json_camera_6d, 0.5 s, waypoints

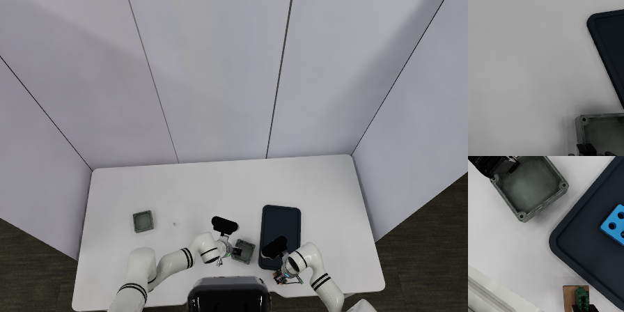R 182 450 1289, -5 47 88, 82 -48 30, 13. L 1 364 1350, 24 24 94, 93 23 -30, 4. Camera 1401, 0 -49 -87
{"right": {"position": [0.182, 0.450, 1.289], "rotation": [-0.570, -0.737, 0.363, 0.820, -0.485, 0.304], "gripper": 0.013}, "left": {"position": [0.001, 0.364, 1.350], "rotation": [0.288, -0.942, 0.170, 0.926, 0.229, -0.299], "gripper": 0.004}}

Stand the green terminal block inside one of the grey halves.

{"right": {"position": [0.154, 0.402, 1.285], "rotation": [-0.940, -0.303, -0.154, 0.220, -0.887, 0.405], "gripper": 0.000}, "left": {"position": [-0.027, 0.407, 1.344], "rotation": [0.467, -0.875, 0.129, 0.837, 0.390, -0.385], "gripper": 0.000}}
